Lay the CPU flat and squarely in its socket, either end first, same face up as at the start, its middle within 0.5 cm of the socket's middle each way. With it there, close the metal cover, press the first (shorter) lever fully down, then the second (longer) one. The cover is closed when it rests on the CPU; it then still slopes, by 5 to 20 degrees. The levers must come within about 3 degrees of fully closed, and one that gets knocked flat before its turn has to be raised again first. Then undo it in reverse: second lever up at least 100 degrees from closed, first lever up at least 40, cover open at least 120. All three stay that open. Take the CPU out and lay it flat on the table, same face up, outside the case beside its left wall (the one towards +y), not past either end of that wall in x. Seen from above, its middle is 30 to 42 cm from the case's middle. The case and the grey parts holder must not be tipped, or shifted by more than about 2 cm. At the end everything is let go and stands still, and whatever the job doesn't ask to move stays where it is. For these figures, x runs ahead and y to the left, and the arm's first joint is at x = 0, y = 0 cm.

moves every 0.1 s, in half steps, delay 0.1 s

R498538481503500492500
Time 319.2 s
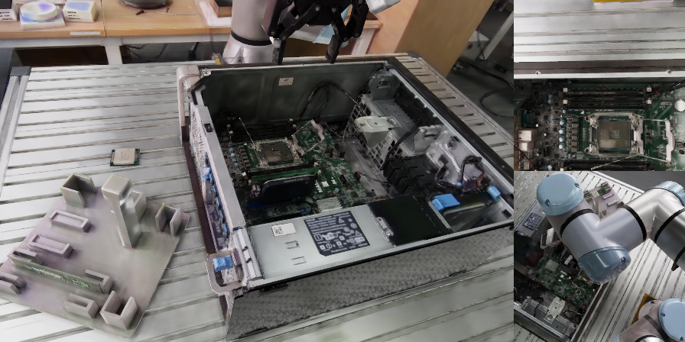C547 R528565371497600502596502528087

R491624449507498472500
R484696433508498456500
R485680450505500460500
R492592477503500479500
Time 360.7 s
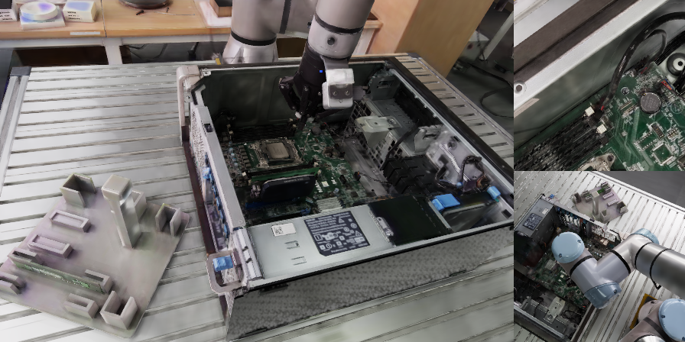C547 R538602379499600508593504464000

R516480486495538503500
R516480486495538503500
R515480484496540500500
R514480482496540500500
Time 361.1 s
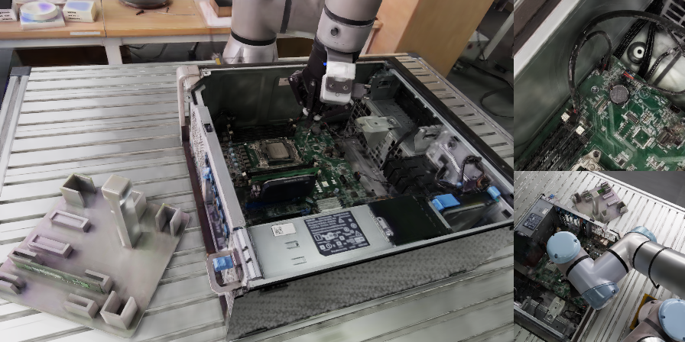C547 R540599377499600505582504442000

R515480484496540502500
R516482486495540503500
R516480486496540502500
R509486482496536500500
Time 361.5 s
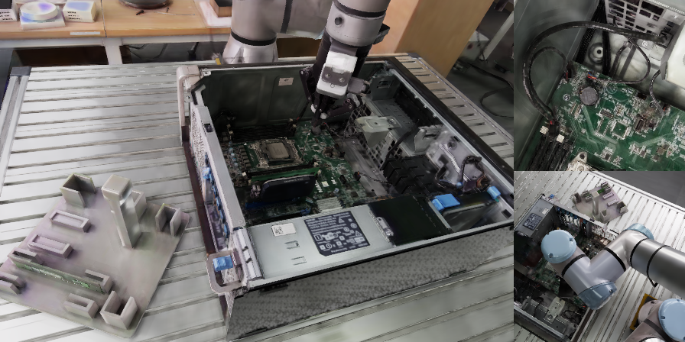C547 R543596374499600503564503423000

R505490478498534501500
R502498475497534499500
R501496473498534501500
R500496476497532499500
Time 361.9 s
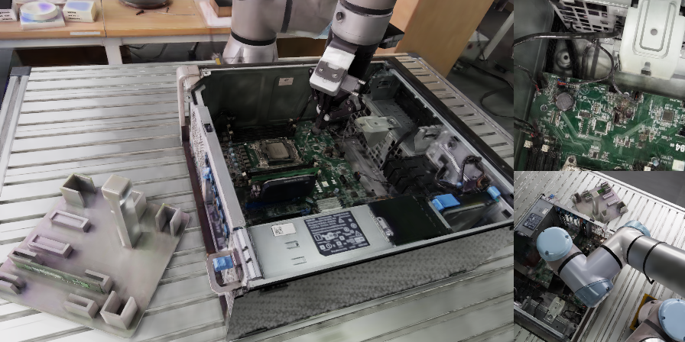C547 R544594370500600501542501409000

R500496476498532501500
R489496481497520499500
R477496484498510501500
R469498490
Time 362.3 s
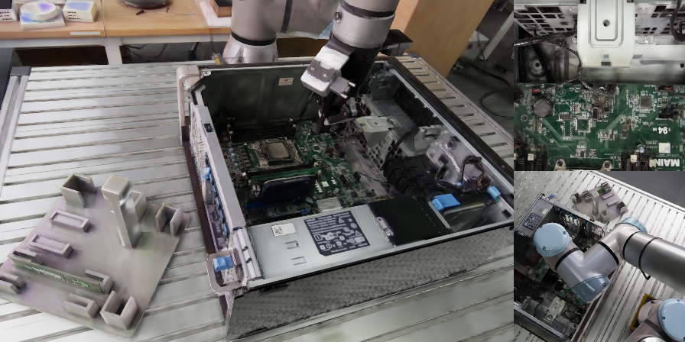C547 R542594367500600500529500404000

R472500491
R470502492
R469504490
R469508490
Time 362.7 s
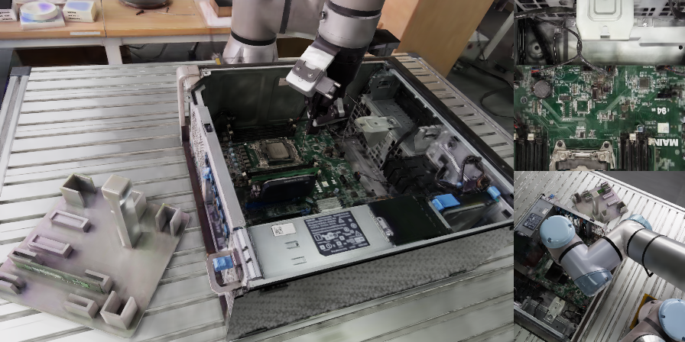C547 R537594365500600500529500404000

R472510491
R472512491
R472512493
R474516492
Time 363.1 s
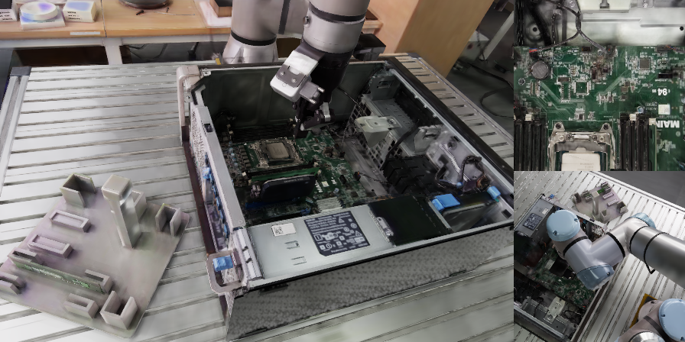C547 R533596364500600500529500404000

R474518492
R474518492
R472518493
R480514496
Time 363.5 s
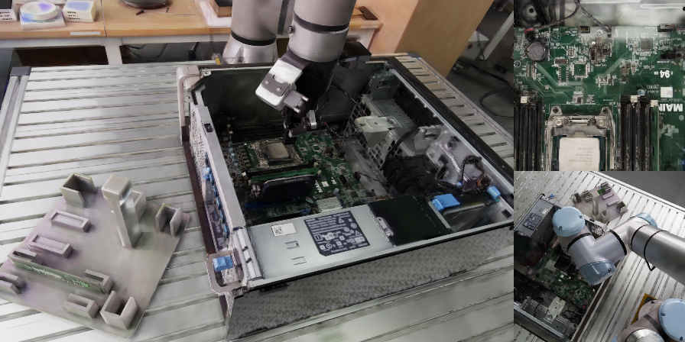C547 R528599362500600500529500404000

R482516495
R480516494
R481516493
R482516495
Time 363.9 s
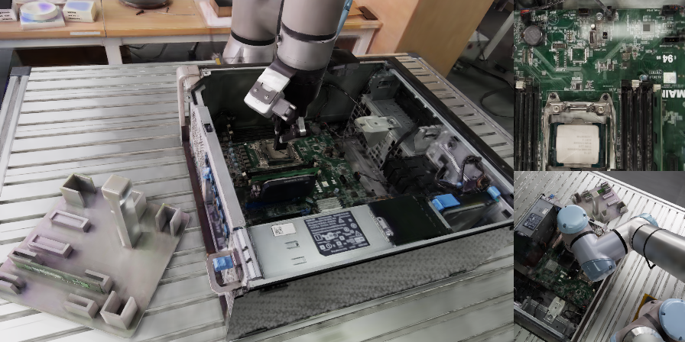C547 R524602361500600500529500404000

R485516496
R483516497
R488516497
R488516497
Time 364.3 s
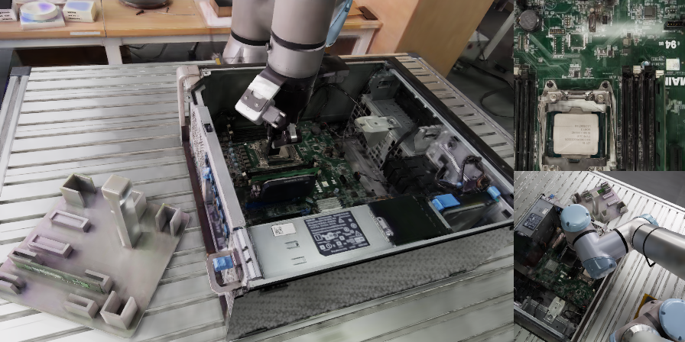C547 R522604360500600500529500404000

R488516497
R489512496
R492512497
R493512499
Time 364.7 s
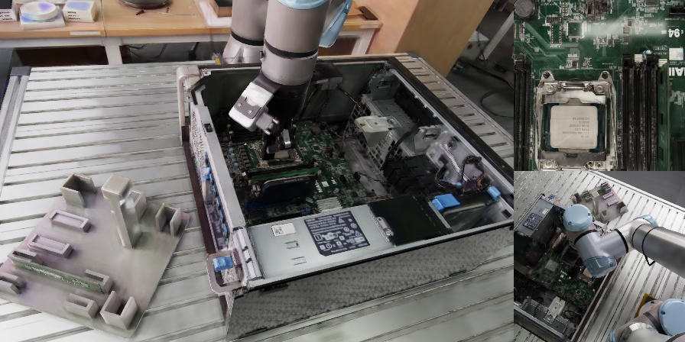C547 R520607360500600500529500404000

R494514501
R494512501
R495510498
R495506498
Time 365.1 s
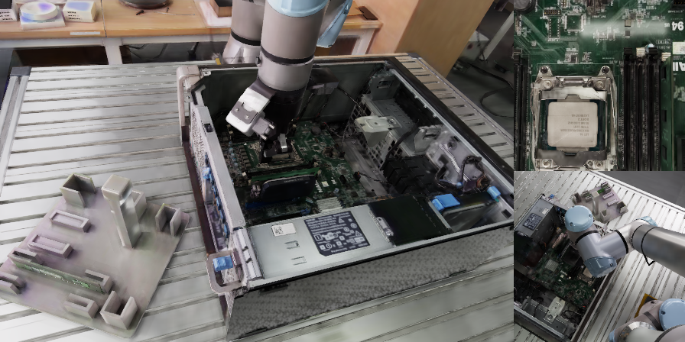C547 R519609360500600500529500404000

R497506499
R497506499
R498508501
R498508501
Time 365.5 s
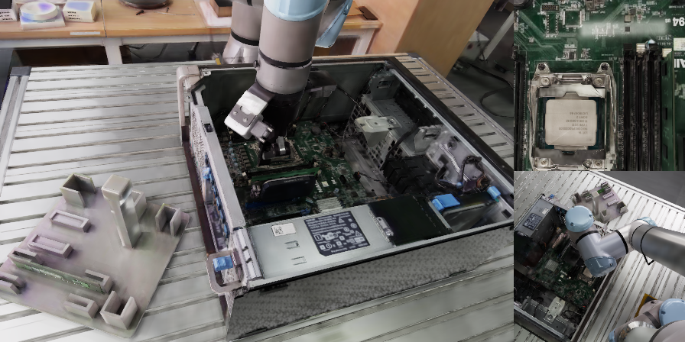C547 R519611359500600500529500404000

R498508501
R497506499
R497506499
R498506501
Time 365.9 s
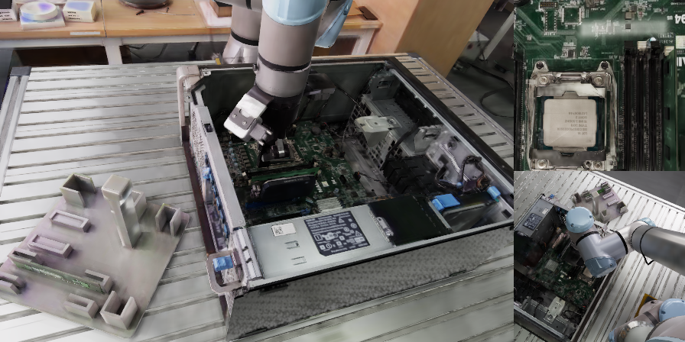C547 R519612359500600500529500404000

R498506501
R498504501
R497504499
R497506499
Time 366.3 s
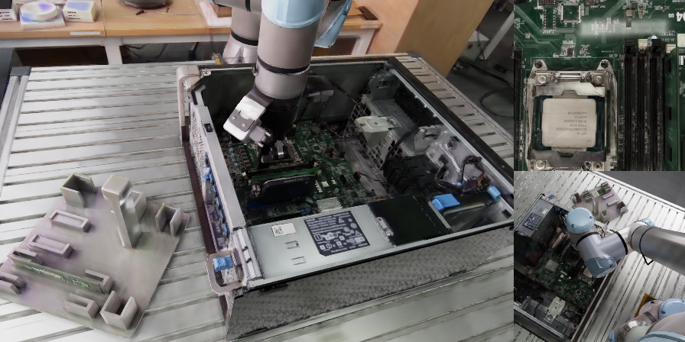C547 R519613359500600500529500404000

R498506501
R498506501
R498504501
hold
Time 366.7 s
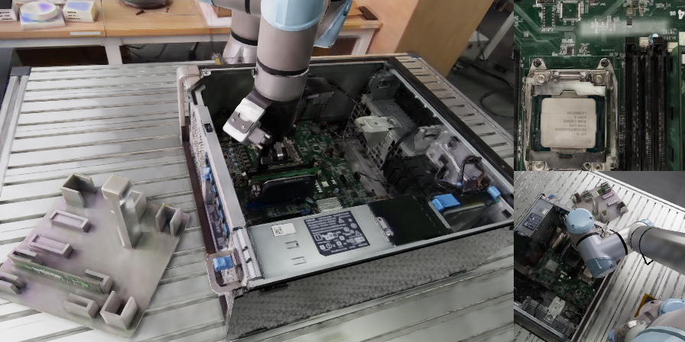C547 R518614359500600500529500404000

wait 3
R500496500
R500494500
R500494500500500500514
R501496497500500500509
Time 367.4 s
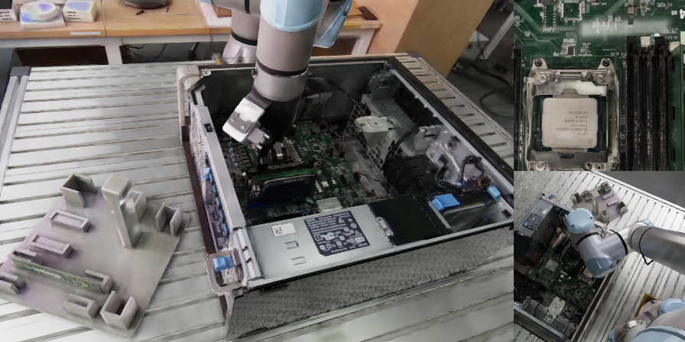C547 R518614360500600500529500404000

R501496497500500500509
hold
hold
hold
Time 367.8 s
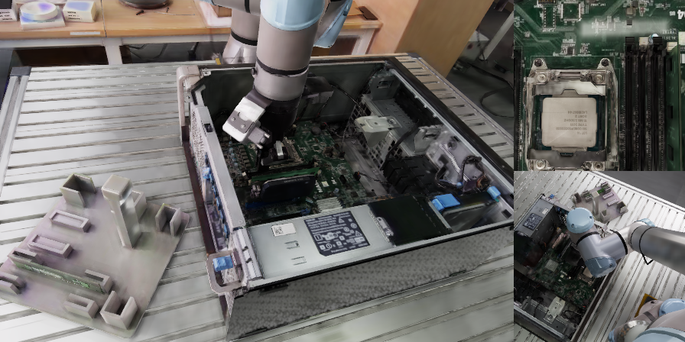C547 R518613359500600500529500404009

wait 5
R500502500
R500504500
R500506500
R501508502
R499508503
R499508503
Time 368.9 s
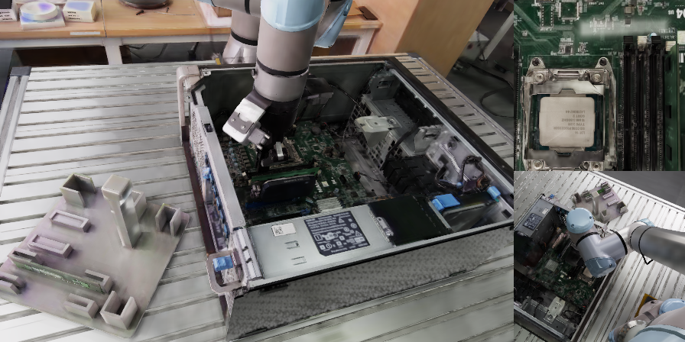C547 R518614359500600500529500404009

R499506503
R501506502
R501504502
R501504502
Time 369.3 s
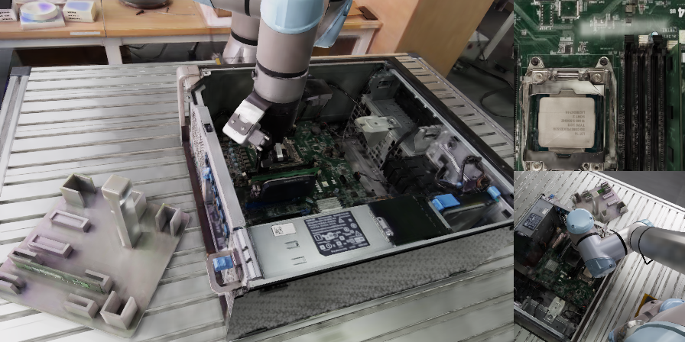C547 R518614359500600500529500404009

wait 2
R501502502500500500490
R501502502500500500490
R499502503500500500491
hold
